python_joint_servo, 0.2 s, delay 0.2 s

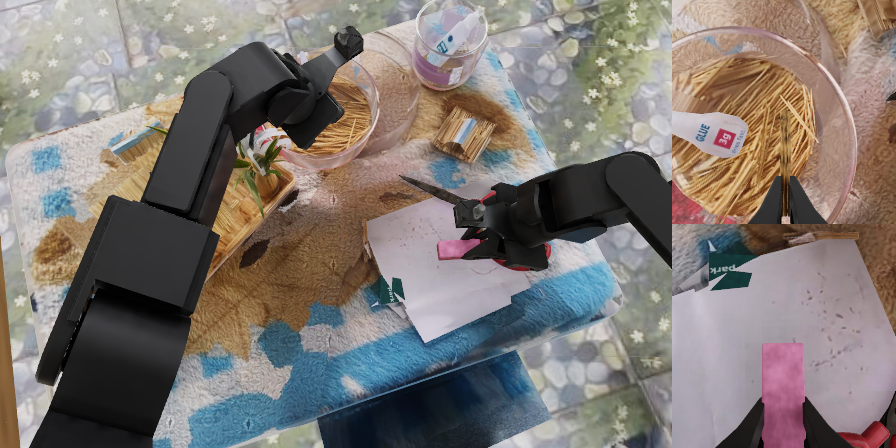R joints -49 28 63 -58 -24 65 20, 454 -124 38, -5 56 -83, 100 8 0, 19. L joints 50 -5 -26 43 21 -37 -63, 612 69 98, 28 -33 -90, -78 -63 -1, 4. Camera 196 37 820, 35 2 -94, 1 -100 -1
right.servo_j([-0.847, 0.497, 1.102, -1.017, -0.418, 1.126, 0.349])
right.gripper.move(0.019)
left.servo_j([0.868, -0.090, -0.455, 0.755, 0.375, -0.654, -1.100])
left.gripper.move(0.004)

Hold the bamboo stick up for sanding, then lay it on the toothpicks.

right.servo_j([-0.836, 0.495, 1.092, -1.046, -0.446, 1.103, 0.388])
right.gripper.move(0.000)
left.servo_j([0.926, -0.071, -0.478, 0.626, 0.355, -0.684, -1.054])
left.gripper.move(0.000)
